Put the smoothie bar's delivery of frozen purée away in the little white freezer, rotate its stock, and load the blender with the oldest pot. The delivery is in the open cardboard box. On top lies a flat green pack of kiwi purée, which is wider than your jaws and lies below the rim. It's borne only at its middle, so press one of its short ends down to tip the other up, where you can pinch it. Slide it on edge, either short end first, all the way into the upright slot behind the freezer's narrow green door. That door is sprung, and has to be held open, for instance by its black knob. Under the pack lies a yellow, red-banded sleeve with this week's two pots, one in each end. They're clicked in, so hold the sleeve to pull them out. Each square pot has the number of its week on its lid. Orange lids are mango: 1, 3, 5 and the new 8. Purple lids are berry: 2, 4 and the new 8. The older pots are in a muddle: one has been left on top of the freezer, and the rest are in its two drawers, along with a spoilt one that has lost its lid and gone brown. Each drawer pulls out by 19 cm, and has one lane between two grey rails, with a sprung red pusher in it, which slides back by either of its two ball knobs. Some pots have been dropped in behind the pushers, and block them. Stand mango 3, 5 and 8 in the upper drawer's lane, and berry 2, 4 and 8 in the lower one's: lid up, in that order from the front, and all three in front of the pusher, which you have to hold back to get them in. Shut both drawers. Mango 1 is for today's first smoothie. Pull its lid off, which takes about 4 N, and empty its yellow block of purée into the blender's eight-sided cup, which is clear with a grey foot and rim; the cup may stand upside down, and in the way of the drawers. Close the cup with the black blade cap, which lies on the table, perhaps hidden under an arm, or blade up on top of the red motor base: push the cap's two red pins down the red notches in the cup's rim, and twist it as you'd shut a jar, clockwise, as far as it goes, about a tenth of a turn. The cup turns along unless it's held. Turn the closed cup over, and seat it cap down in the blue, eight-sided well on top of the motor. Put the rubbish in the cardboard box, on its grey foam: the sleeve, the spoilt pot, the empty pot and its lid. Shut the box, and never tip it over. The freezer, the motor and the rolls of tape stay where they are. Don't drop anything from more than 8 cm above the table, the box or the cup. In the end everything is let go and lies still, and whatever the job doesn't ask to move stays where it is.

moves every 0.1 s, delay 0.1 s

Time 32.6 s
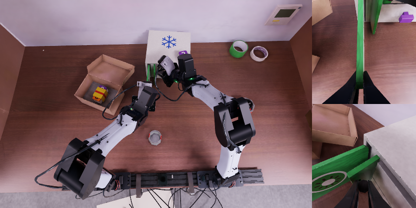C569 R502698370429552548556500583015 L489702339506574567600499492006

L501500506
L501500506
L501500507
L501500507
L501498508
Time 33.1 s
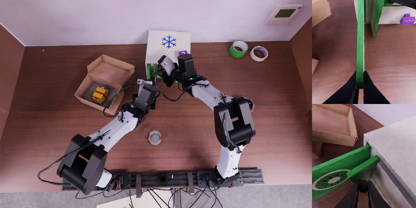C569 R502698370429552548556500583015 L489703341506574567600499492006

L501498509
L501498508
L501498505
L501498502
L501498501
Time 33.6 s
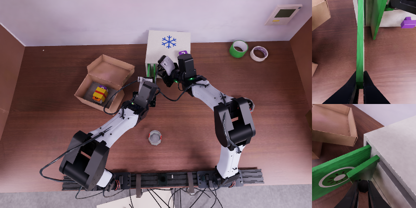C569 R502698370429552548556500583015 L489703344506574567600499492006

L501498501
L501498501
L501498501
L501498501
L501498501
L501498501
L501498501
L500498501
L500498501
L500498501
L501498501
L501498500
L501498501
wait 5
L501498513501501500495
L502499527
L503499536
L504500538
L504500537
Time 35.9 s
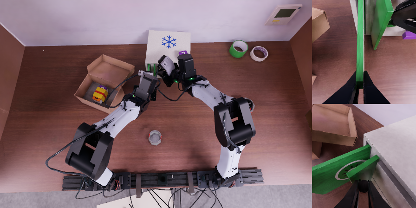C569 R502698370430552548557500582015 L490703353506574567600499492006

L504500537
L504500536
L503500536
L503501536
L504501536
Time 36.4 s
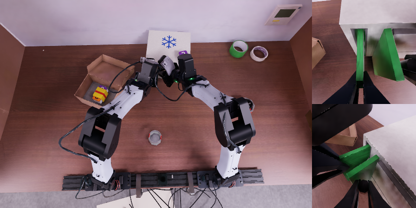C569 R502698370430552549557500582015 L491703370506574567600499492006

L503500523
L502501510
L501501500500501500521
L501501499500501500521
L501503498499501500515
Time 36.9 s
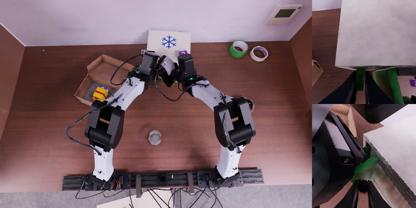C569 R503698370430552549557500582015 L492702378507573568600499492018

R498500498 L500506496
R498500498 L500506496
R498500498 L500506496
R497500498 L499507490492500501500
R498500498 L499508484486500501500
R498501498 L499511479482500501500
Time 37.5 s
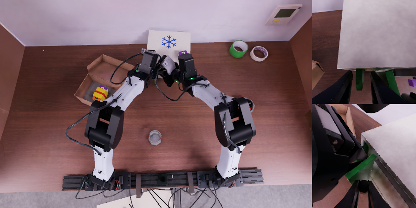C569 R503698371430552549558499582015 L492700378506574567600500491026

R498500498 L499519476479499501500
R498500498 L499525474477499501500
R498500498 L499528474476498500500
R499500498 L500528480482498499500
L500525487489497499500
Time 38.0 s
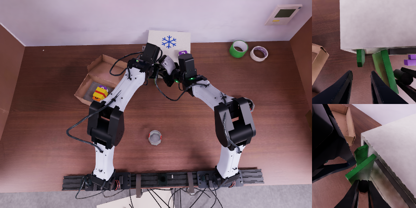C569 R503698371430552549558499582015 L492698371504587549599501489026

L498524489491497499474
L497524488491497500474
L496525488491497500493
L496526488492497501500
L496523489493497501500
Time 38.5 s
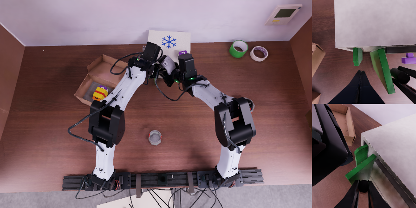C569 R503698371430552549558499582015 L493699371505588547599499490000

L496518490494498501500
L496514498494499501500
L498509508494500501500
L499502512
L501492519501500499500
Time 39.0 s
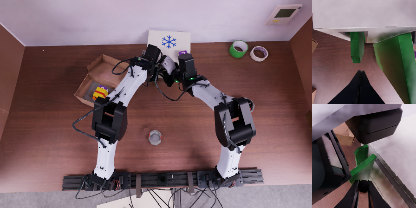C569 R503698371430552549558499582015 L491707369502593537600501492000

L502486519
L503486520502501499500
L502490514
L502492514
L501491514
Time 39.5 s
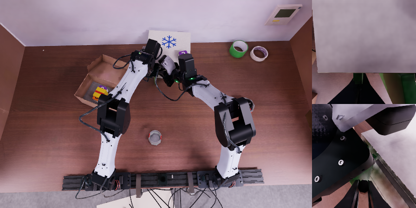C569 R503698371430552549557499582015 L491707373502594534600500493000

L501490515502501499500
L500491515501501500500
L500491514
L501492511503502500500
L501491508503502500500
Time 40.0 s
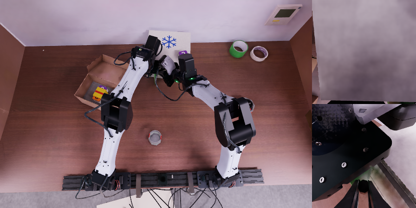C569 R503698371430552549557499582015 L492707376502595532600500494000

L500491507503502500500
L500491506503502500500
L500492506503502500500
L500493505502502500500
L500495504
